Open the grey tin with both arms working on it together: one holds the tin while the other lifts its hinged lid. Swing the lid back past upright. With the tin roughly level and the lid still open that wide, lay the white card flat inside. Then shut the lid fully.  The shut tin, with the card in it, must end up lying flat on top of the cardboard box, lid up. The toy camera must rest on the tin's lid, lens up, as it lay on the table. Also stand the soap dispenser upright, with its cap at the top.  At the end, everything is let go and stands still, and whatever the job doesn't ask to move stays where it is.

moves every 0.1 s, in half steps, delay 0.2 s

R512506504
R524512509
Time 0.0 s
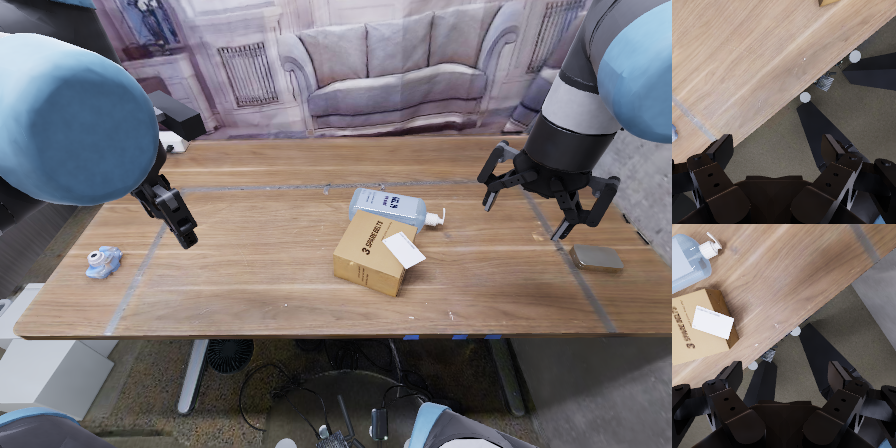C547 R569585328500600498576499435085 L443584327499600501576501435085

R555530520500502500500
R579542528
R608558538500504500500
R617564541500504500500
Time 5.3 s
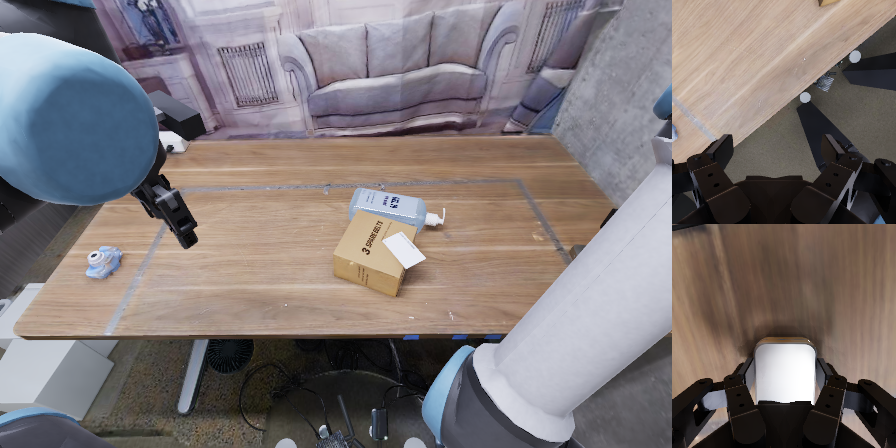C547 R660653362500600500484500401059 L443584327499600501576501435085

R500500500500500500460
hold
R500472500 L509504509504502494500
R500446500 L519510519508504487500
R474422504500496500490 L543522540520510470500
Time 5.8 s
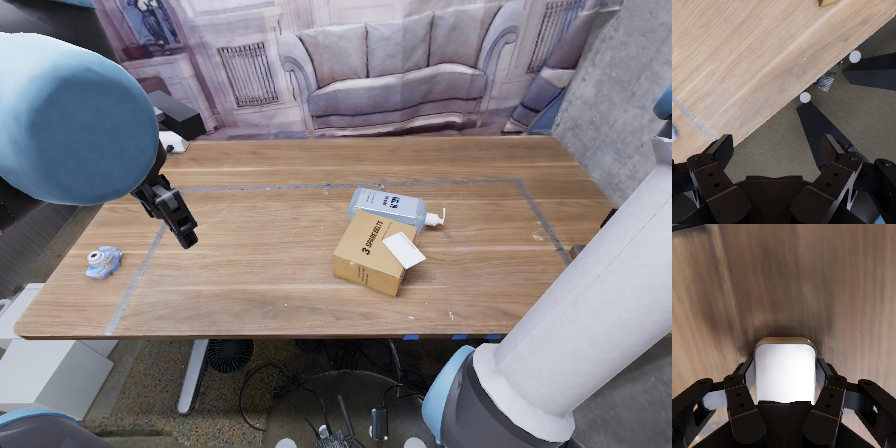C547 R660653362500600500484500401059 L443584327499600501576501435085

R448416509502494499490 L561528558528514459500
R406428516502490499490 L577534571536518450500
R382446520502488499490 L577536573537520447500
R364462522500486500490 L580538575537520446500
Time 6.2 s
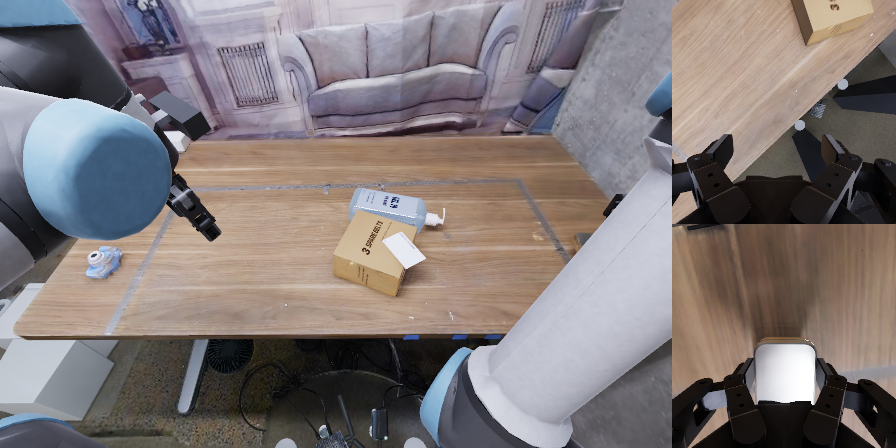C547 R654641363499600500486500401059 L452587335520597514571496430085

R363462520500486500490 L580538575537520446500
R363462520500486500490 L580538575535520448500
R365462520500486500490 L577538573535520448500
R365462520500486500490 L577538573537520447500
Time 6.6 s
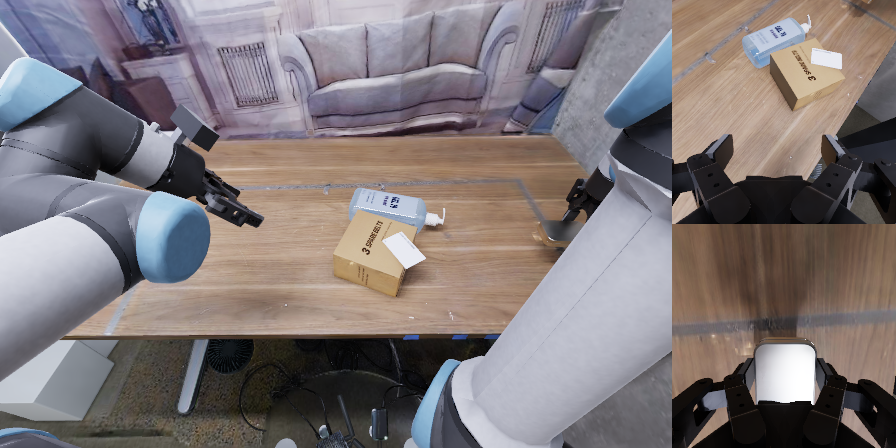C547 R630633367499600500495500400059 L467594349553579531559491420085

R363462518500486500490 L577538571537518446500
R363462518502486499490 L577536571537518446500
R363462518502486499490 L577536571535518446500
R365462520500486500490 L575536566534516449500
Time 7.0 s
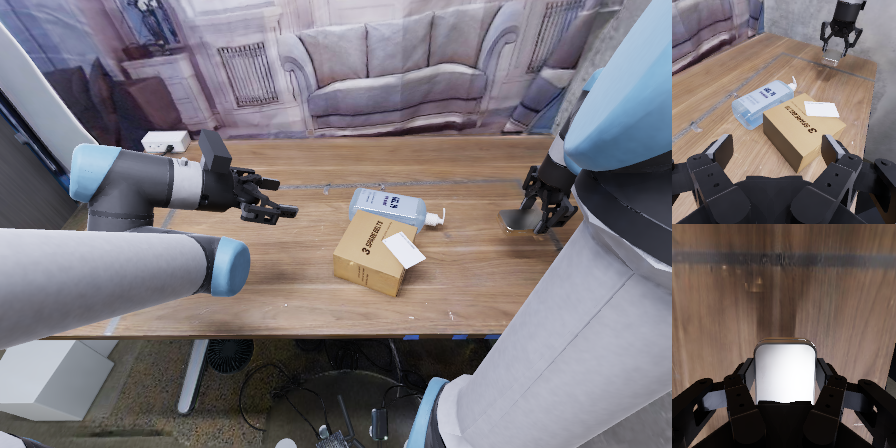C547 R606627370499600500504500400059 L481600362579547538546494411085

R363462520500486500490 L575536559532514449500
R365462520500486500490 L562530540520508460500
R363460520502486499490 L549524526513504468500
R366460522502486499490 L526512508505500484500
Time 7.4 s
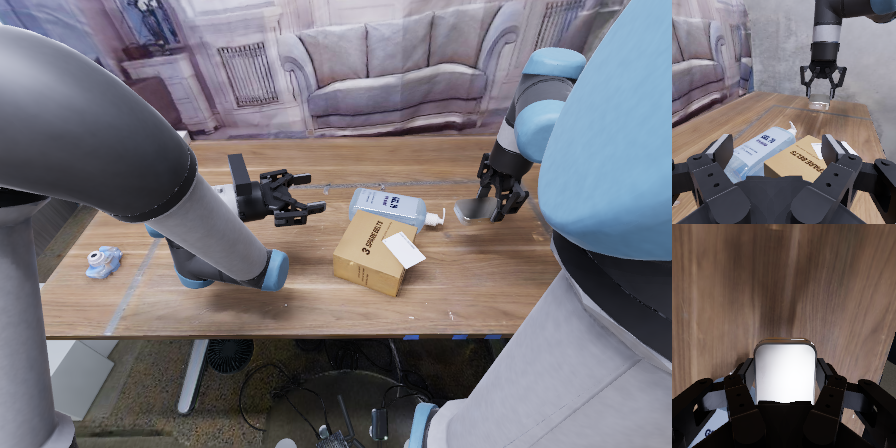C547 R584621374499600499512499401059 L493606373592515536537500407085

R366458522502486499490 L512506504502500493500
R366460522502486499490
R363460520500486500490
R363462520500486500490
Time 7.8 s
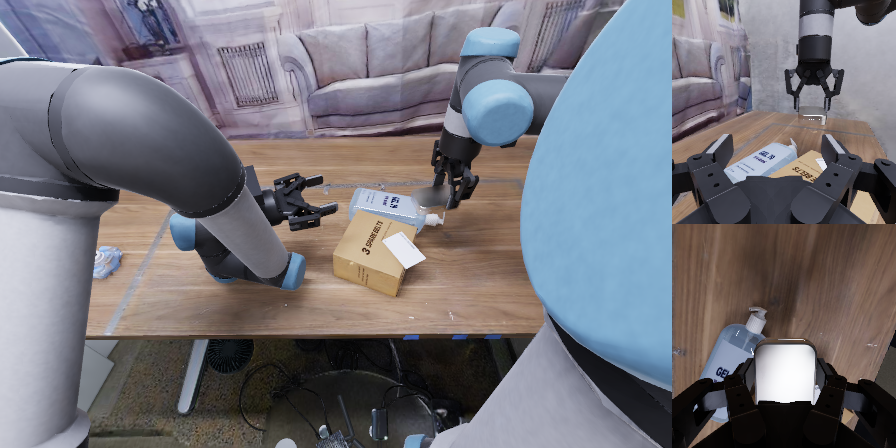C547 R557614378499600500522500402059 L499609376593500536536500407085

R363462520500486500490
R378468520500488500490
R392472517500490500490
R424480513500492500490
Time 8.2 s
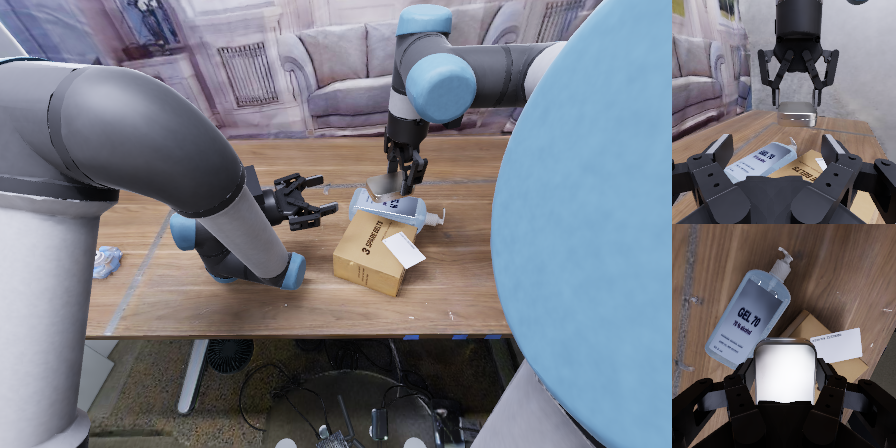C547 R535608381499600500529500404059 L499609376593500536536500407085

R448484509
R478494503
R490496501
hold
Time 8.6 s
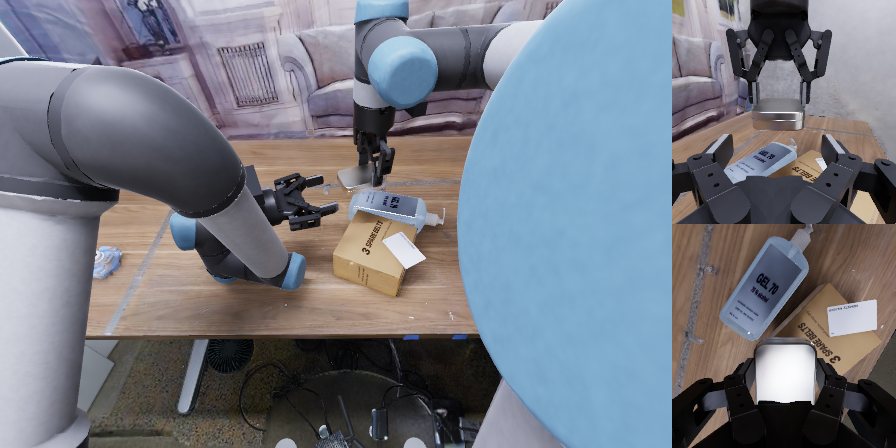C547 R519604383499600500535500406059 L499609376593500536536500407085

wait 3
L513500506500502500492
L525498513501502502492
L542500518501500502487
L546500518500500500494
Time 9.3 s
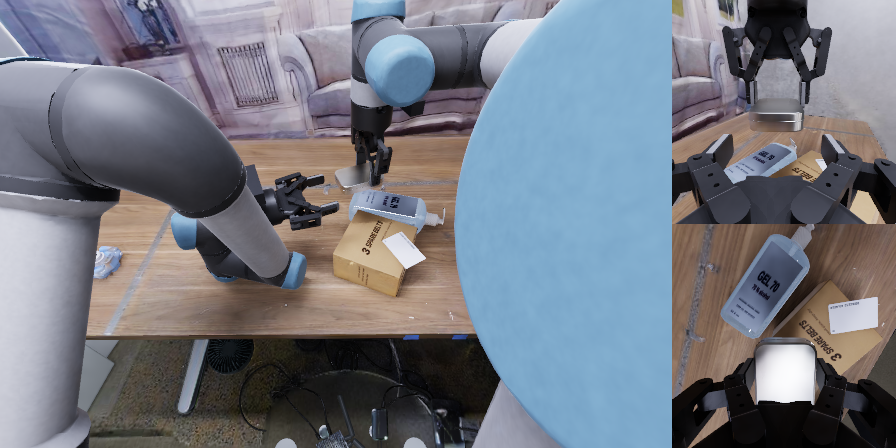C547 R519604383499600500535500406059 L501609377594500535535500406081

L542500518500500500492
L534502514
L517504507
L508502504
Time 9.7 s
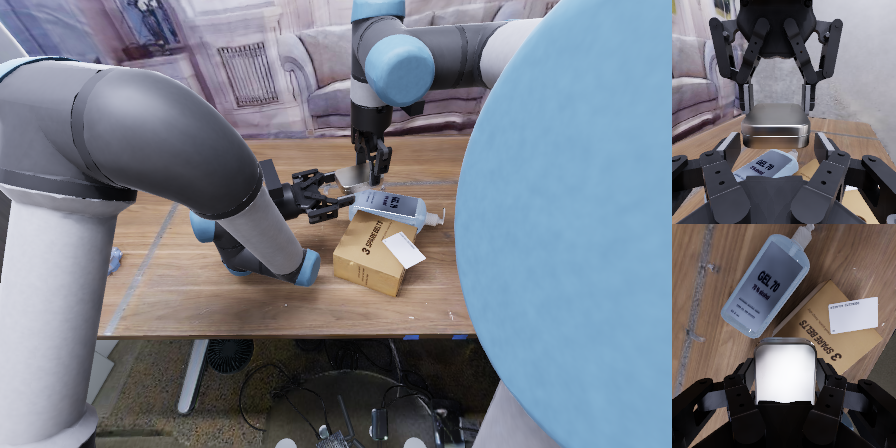C547 R519604383499600500535500406059 L508608380594500534534500406070

hold
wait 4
L499504503
L499504503500500500460
L499502503500500500460
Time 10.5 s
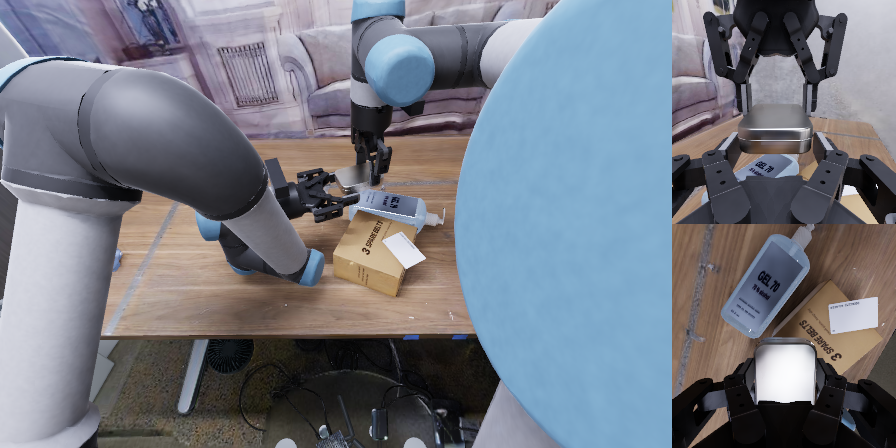C547 R519603383499600500535500406059 L510608380594501535535500406069

L498500501500500500460
L498500501500500500460
L498500501500500500460
L500500500500500500460
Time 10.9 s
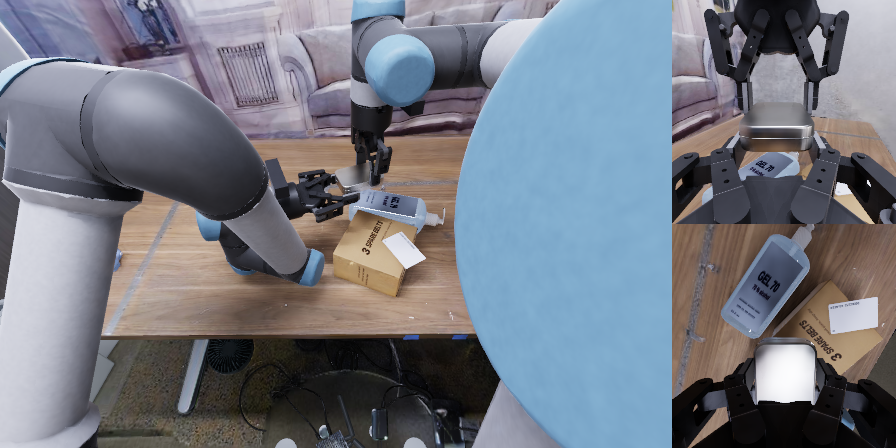C547 R519603383499600500535500406059 L510609381594501535535500406059

R500498500490500495490
R500494500480498492490
R499492503468498487490
R499490503461500485490
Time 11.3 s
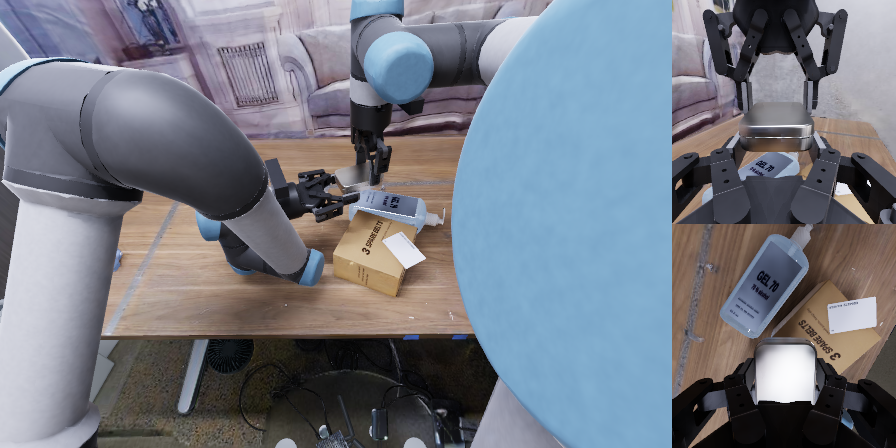C547 R518603383501600496534496406059 L510609381594501534534500406060

R499488503459500484490
R499488503459500484490
R497490505459500484490
R497490505459500484490
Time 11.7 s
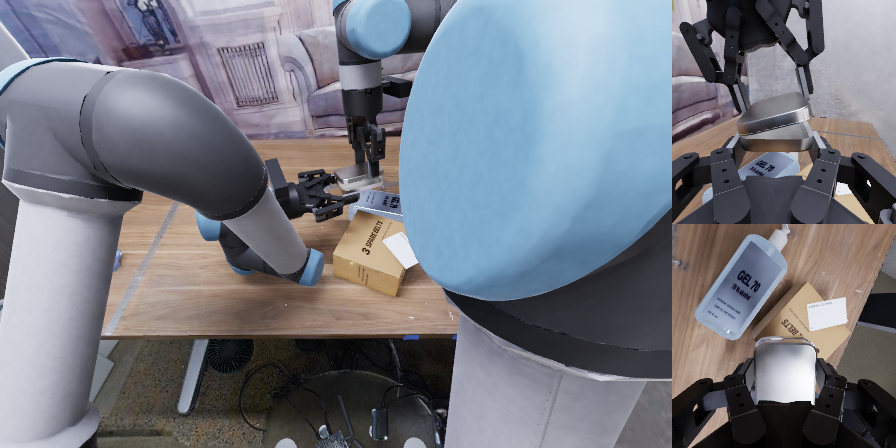C547 R518601384510596473533471410059 L510609381594501535535500406060

R497492505464500487490
R499494504469500489490
R499496503483500493526
R500498500492500496526
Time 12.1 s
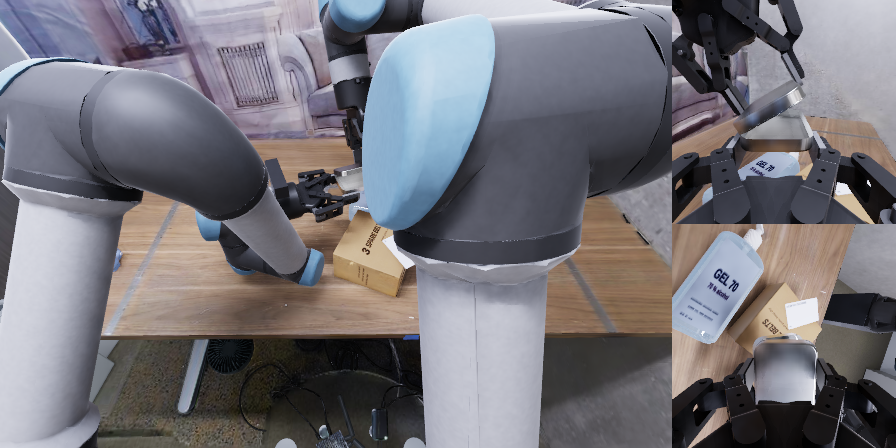C547 R518599385518585451530447420059 L510609381594501535535500406060

R500500500500500500526
R500500500500500500520
R500502500507500502508
R502502499512500504500
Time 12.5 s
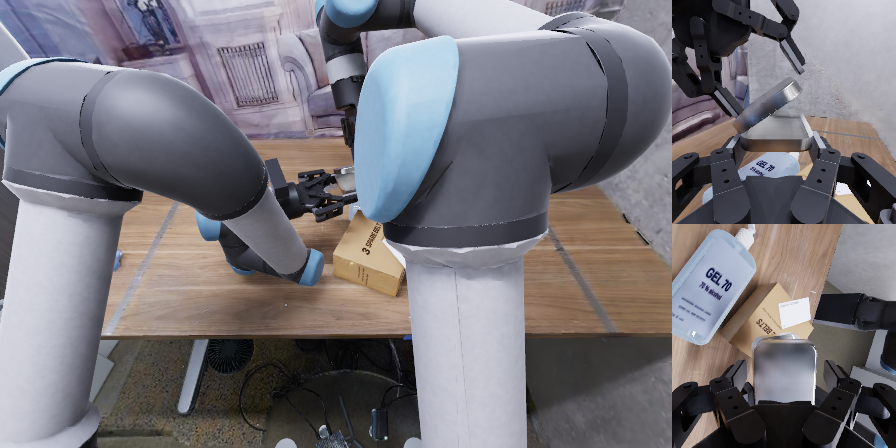C547 R518599385520582446528443423081 L510609381594501535535500406060

R501500502527500510500
R501498504539500515500
R499498504548500518500
R501496504551500519500
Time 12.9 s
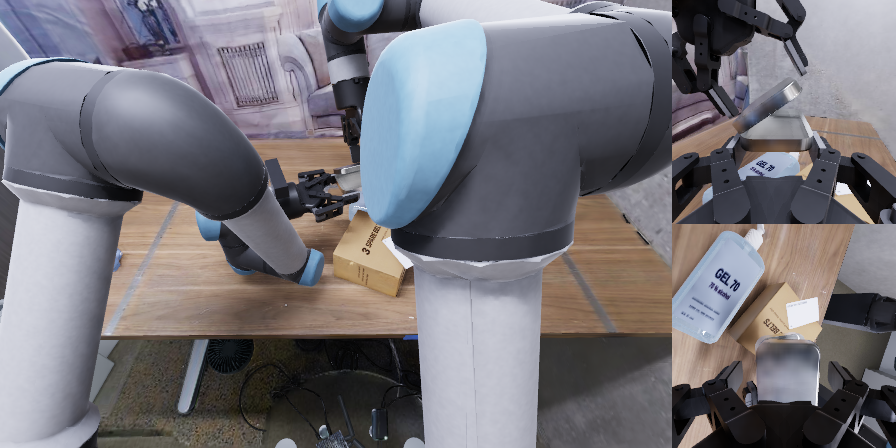C547 R518600385516588455530452418085 L510609381594501535535500406060

R499498504551500519500
R501496504549500520500
R501498502537500515500
R503496501524500509500
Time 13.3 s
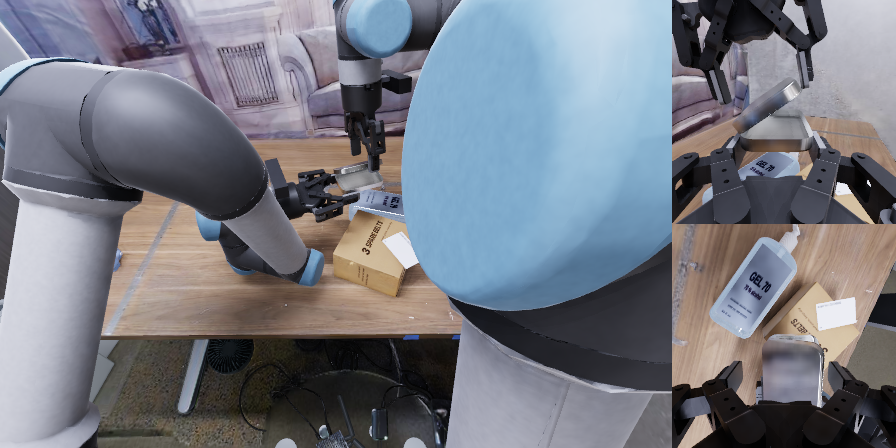C547 R517600387505599485534484407085 L510609381594501535535500406060

R497494511511500503500
R493488523
R488478534
R487470538
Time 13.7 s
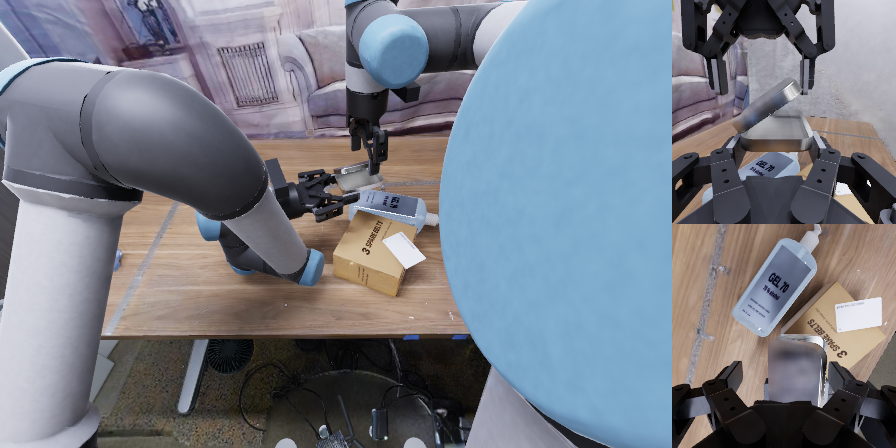C547 R517599388500600500535500406085 L510609381594501535535500406060

R485472543
R484478546
R482488548
R482494548
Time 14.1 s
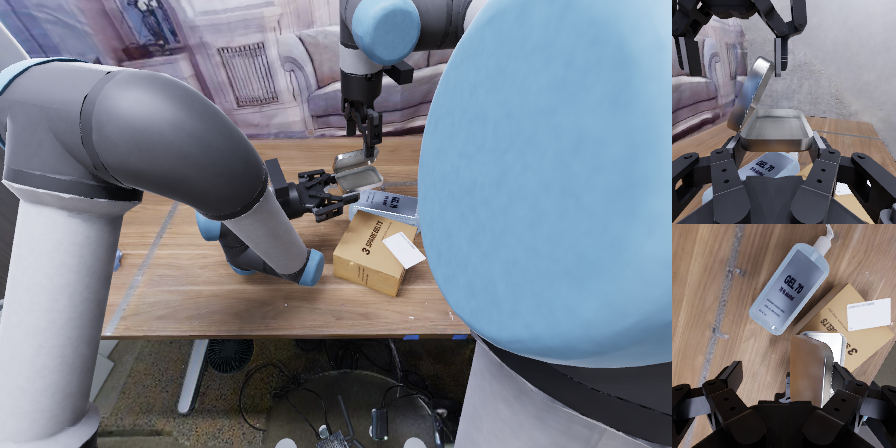C547 R514594395500600500535500406085 L510609381594501535535500406060

R482504546
R482510542
R487512532
R491512524
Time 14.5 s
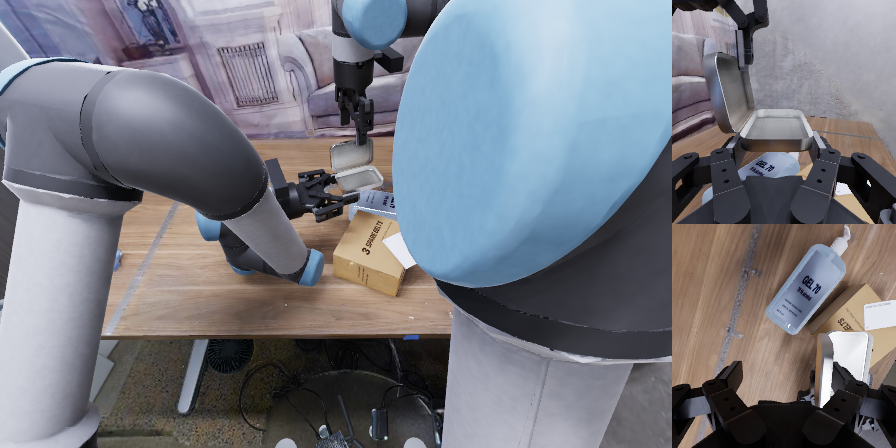C547 R511593404500600500535500406085 L510609381594501535535500406060

R496508512
R497504505
hold
hold
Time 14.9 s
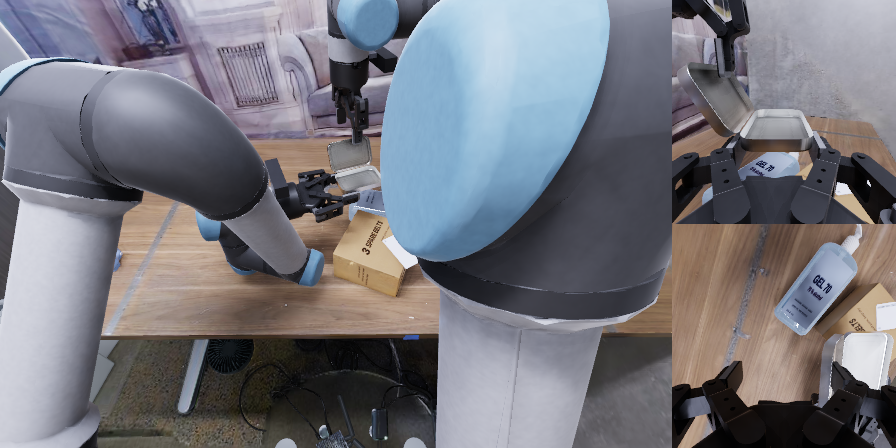C547 R510595408500600500535500406085 L510609381594501535535500406060

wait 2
R501486497
R503472495
R515454474500502500500
R527446455501504502500
R552460415501510502500
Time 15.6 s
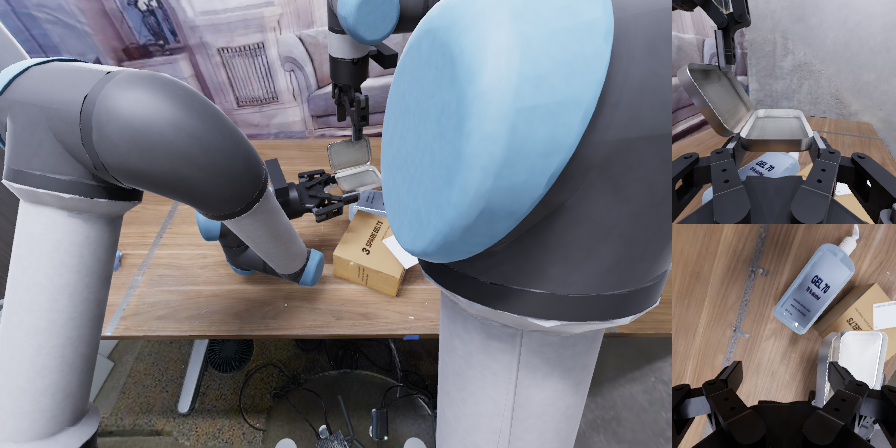C547 R510592407500600500535500406085 L510609381594501535535500406060

R569482391500514500500
R582496372500518500500
R583494375502518499500
R581498376500520500500
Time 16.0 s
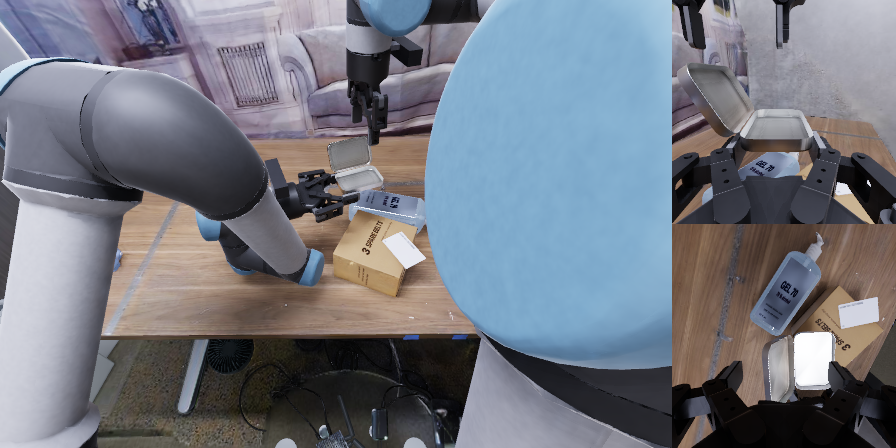C547 R519587392500600499529499404085 L510609381594501535535500406060

R578500379500520500500
R564516401500534500500
R549530420502546499500
R530552450502564499491
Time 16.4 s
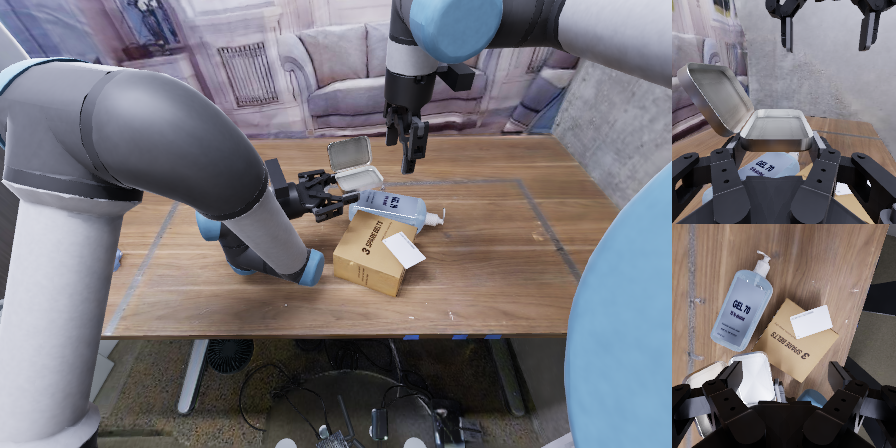C547 R531587372500600499518499402085 L510609381594501535535500406060

R520562464502570499491
R515570476500576500486
R515570474500578500494
R515570474500578500489
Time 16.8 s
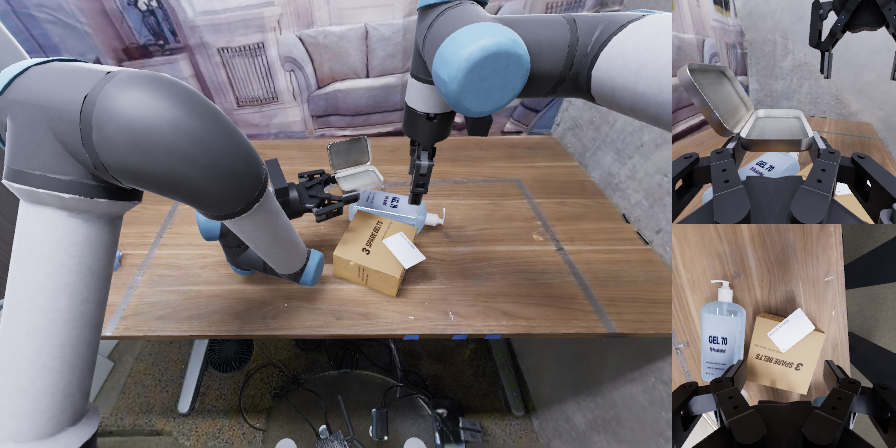C547 R538597360500600500477500403076 L510609381594501535535500406060

R513572475500578500494
R513572477500574500493
R513572477500572500500
R511576482502552499500
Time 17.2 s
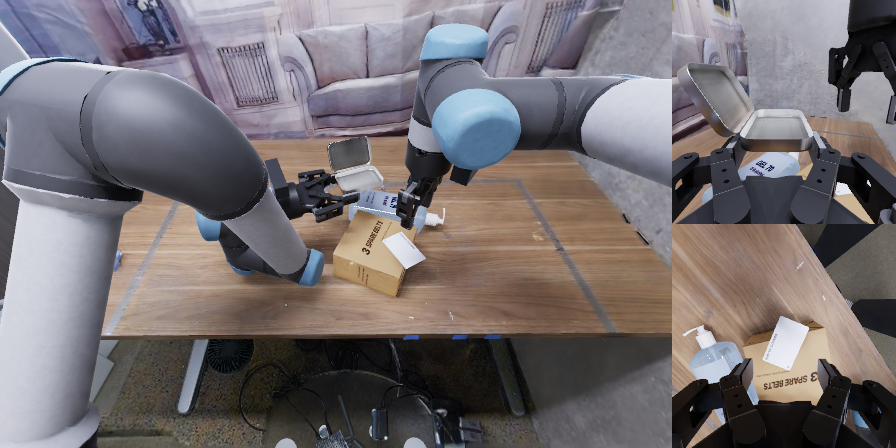C547 R540610356500600500434500425065 L510609381594501535535500406060

R506582487500534500500
R504570494500514500500
R503552497500506500500
R503526497
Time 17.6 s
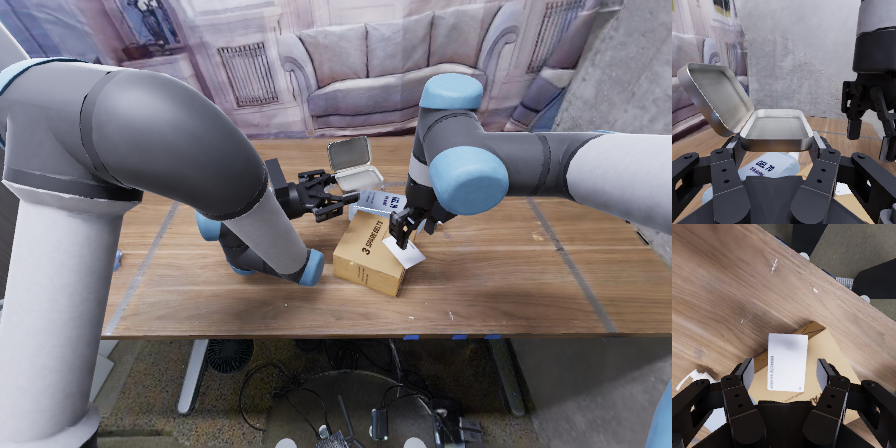C547 R542623353500600500414500448063 L510609381594501535535500406060

R501512497
R501502497
hold
hold
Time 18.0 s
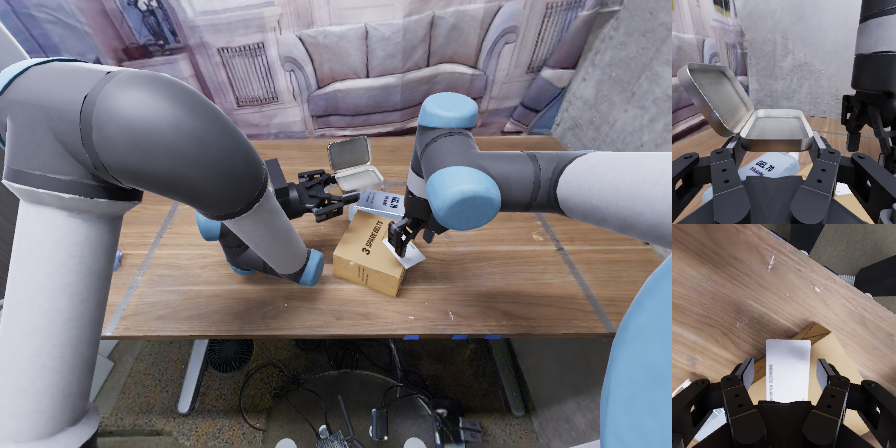C547 R542628353500600501414500450063 L510609381594501535535500406060

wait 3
R501510496
R502520493500502500500
R501528491
R501530491
R500524494
R501518497
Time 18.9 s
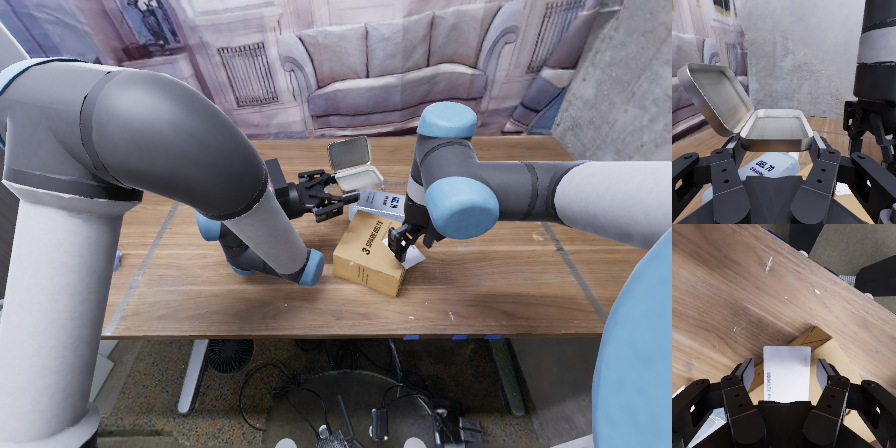C547 R542631352500600501413500450063 L510609381594501535535500406060

R500508500
R500506500
hold
hold
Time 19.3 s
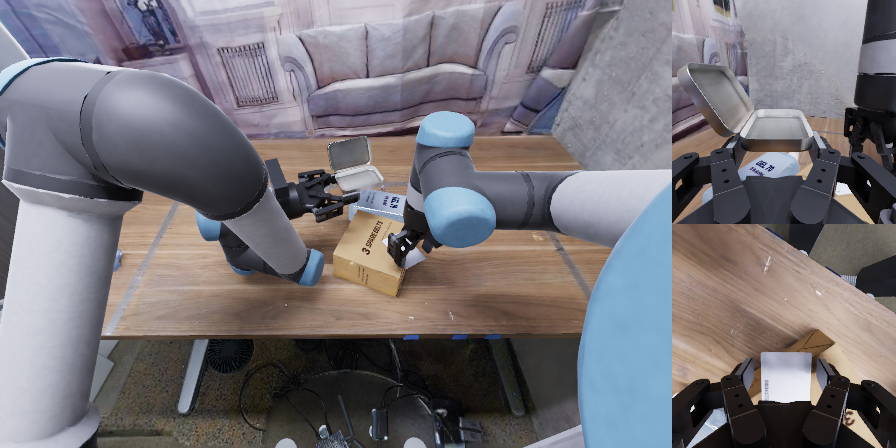C547 R542634351500600501413500450063 L510609381594501535535500406060

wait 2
R499502498
R499504498
R500502500500502500460
R500500500500502500460
R500500500500500500460
R499496498500500500460
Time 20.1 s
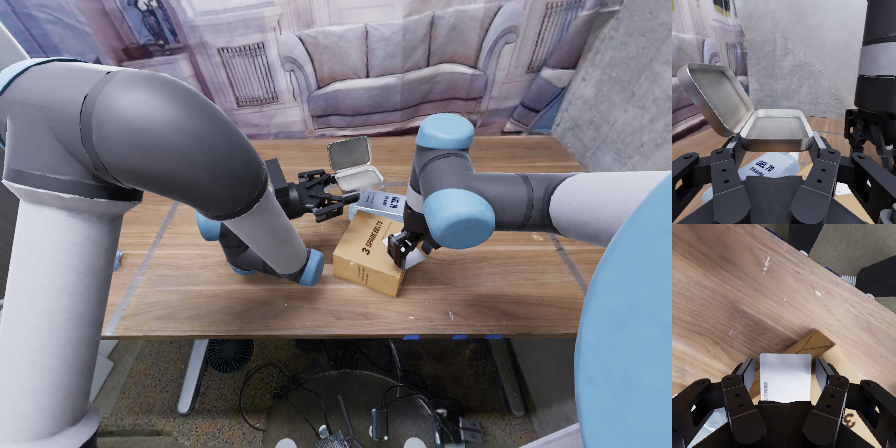C547 R542635351500600500413500451056 L510609381594501535535500406060

R500498500500500500460
R500500500500500500460
R500500500
hold
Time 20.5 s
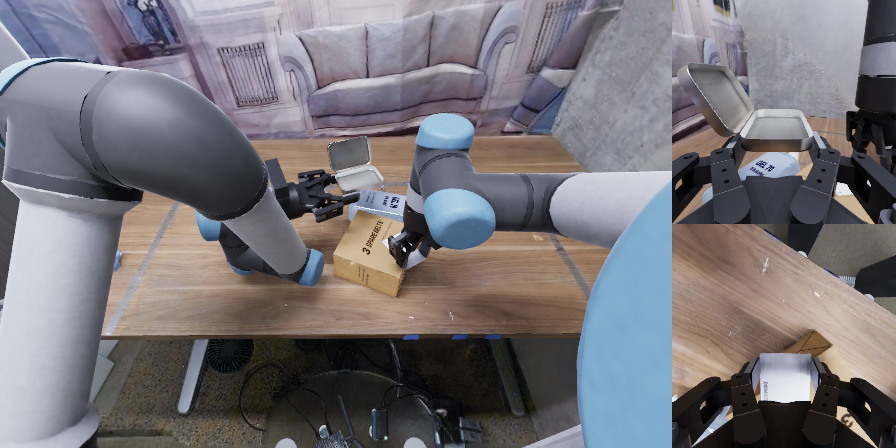C547 R542635351500600500413500451050 L510609381594501535535500406060

hold
hold
hold
hold
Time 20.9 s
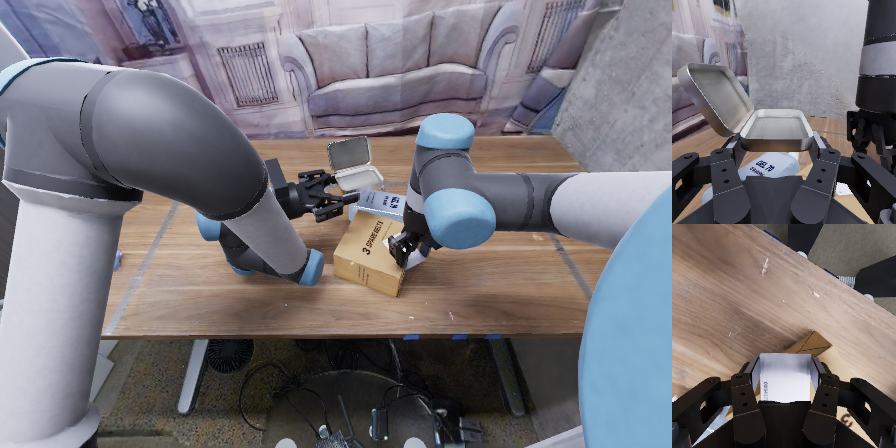C547 R542635351500600500413500451050 L510609381594501535535500406060

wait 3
R501486502
R501474502
R499446503500494500490
R499428504500490500490
R496420512503468495490
R494426519504452492490
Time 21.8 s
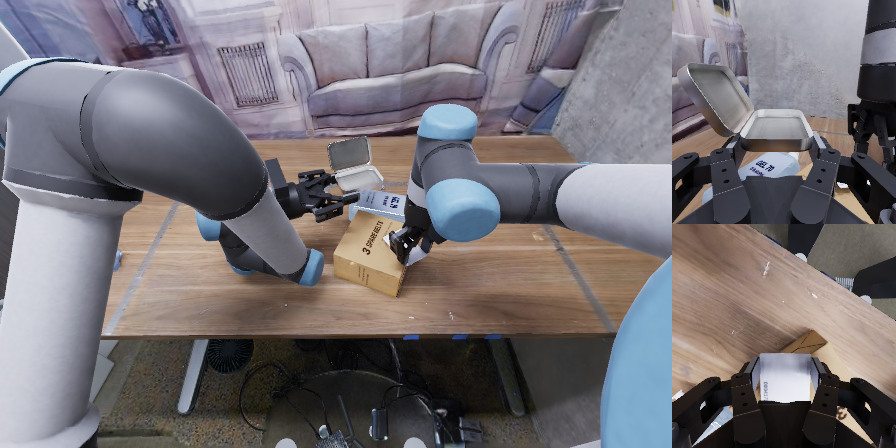C547 R542629351500600499414500449050 L510609381594501535535500406060

R491432524503432491490
R492434526502428493490
R490436527503424491490
R490436527503426491490
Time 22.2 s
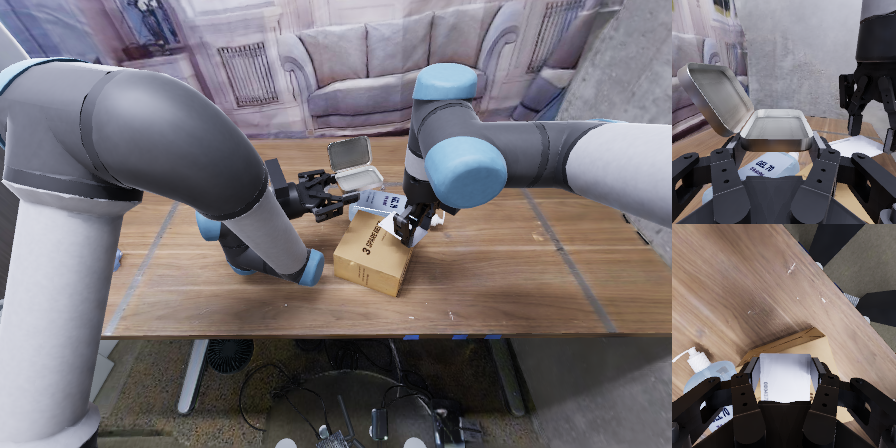C547 R541618353503600501429503429050 L510609381594501535535500406060

R489436525503424491490
R489434525503424491490
R487434525503424491490
R488436527503426491490
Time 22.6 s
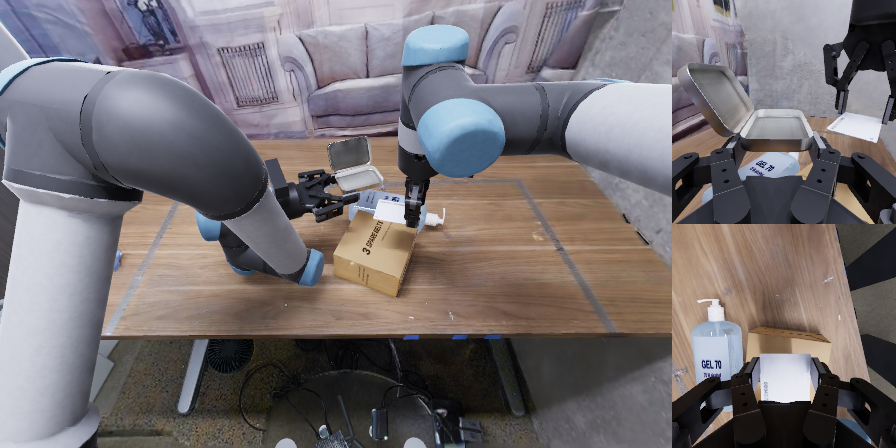C547 R539607358508600504470506405050 L510609381594501535535500406060

R483446531502436493490
R477454537503444495490
R466470549503462495490
R458482558503474497490
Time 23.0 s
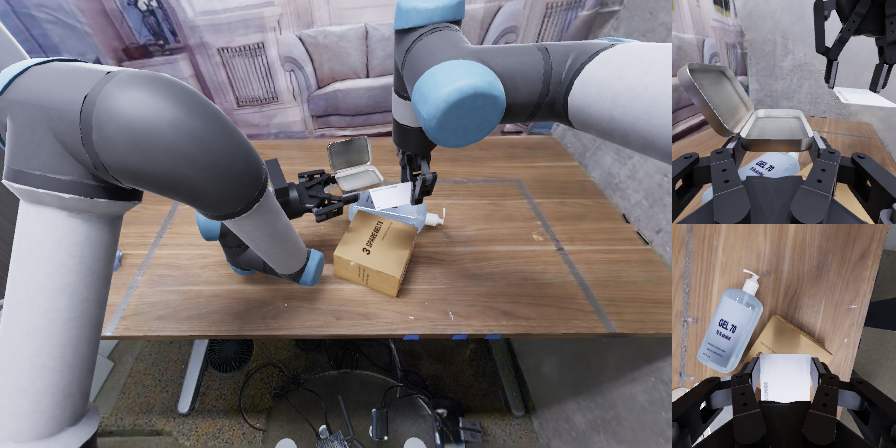C547 R537596363510599510520508402050 L510609381594501535535500406060

R451498567501488497490
R446504571
R447510568
R453512562
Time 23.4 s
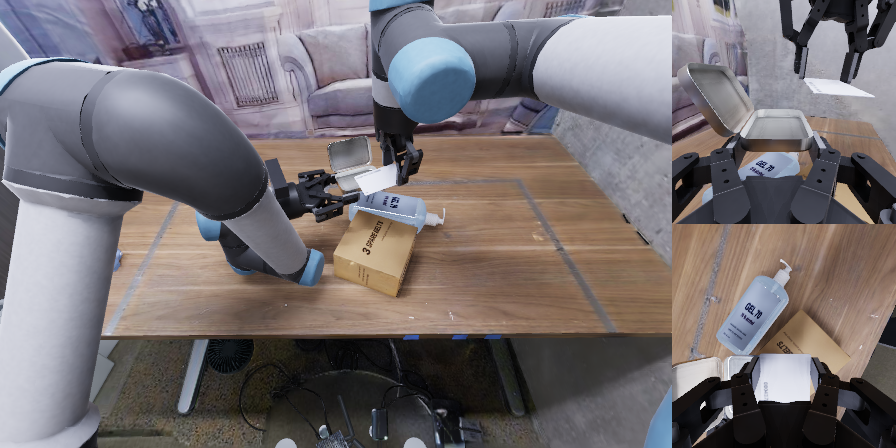C547 R529594374510599513535509407050 L510609381594501535535500406060

R470516544
R484518528
R495512510
R497504505
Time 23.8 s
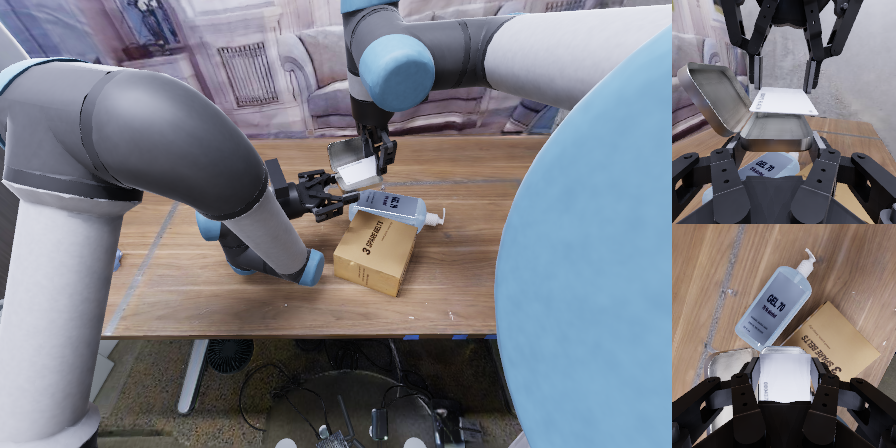C547 R522597383510599513535508407050 L510609381594501535535500406060

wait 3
R499502504
R500508506500502500490
R501510504
R502508499
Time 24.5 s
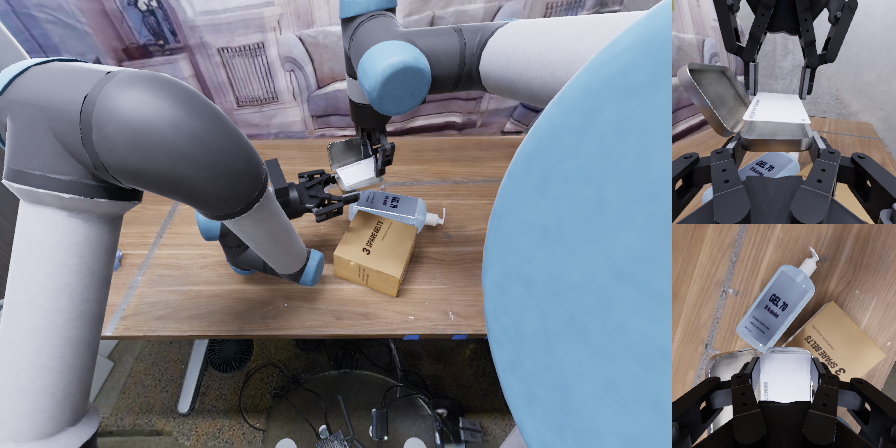C547 R522598384510599513535509407050 L510609381594501535535500406060

R501508496
R503508495
R501506496
R497506499496500499490
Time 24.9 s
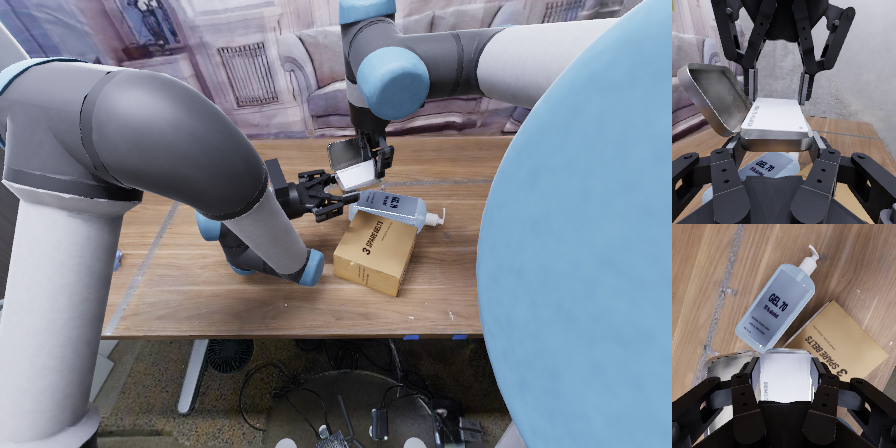C547 R522600385510599513535508407050 L510609381594501535535500406060

R496504499
R496506499493500498490
R497502499
hold
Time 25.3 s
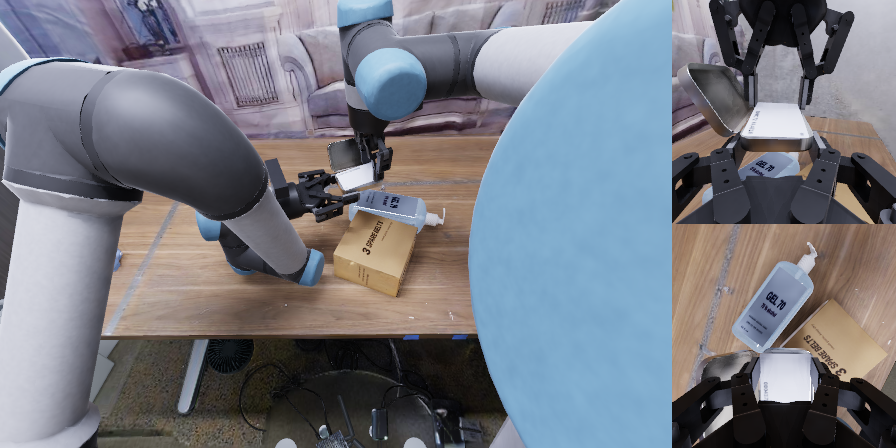C547 R521601384510599510535506406050 L510609381594501535535500406060

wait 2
R499500498
R501502497
R501502497500500500514
R499500498502500499506
